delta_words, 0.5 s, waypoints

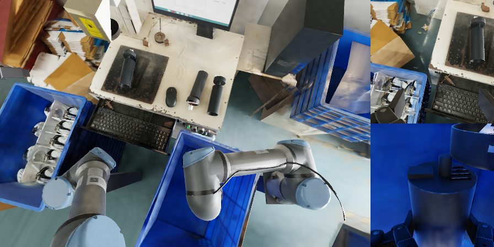R 167 1260 4, 40 92 7, 34 -22 91, 62. L -528 454 275, 0 87 49, 100 1 -2, 88. Camera 868, 0 97 24, 100 0 0

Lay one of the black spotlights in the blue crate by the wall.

R right 3 down 25 away 5 tipaway 0 close 35
